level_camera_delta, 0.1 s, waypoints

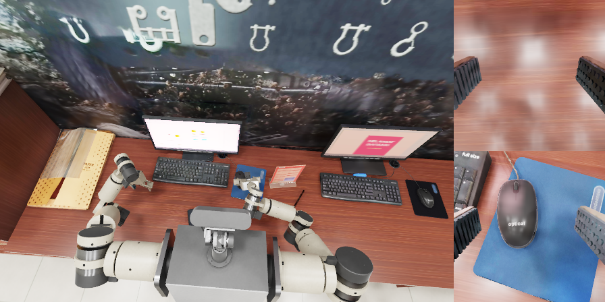R 115 1215 554, -6 82 57, 99 0 11, 76. L -432 1207 489, 1 100 -2, 99 -1 -11, 76. Camera 1308, 1 86 52, 100 -1 0

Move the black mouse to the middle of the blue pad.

R493513507499501500500
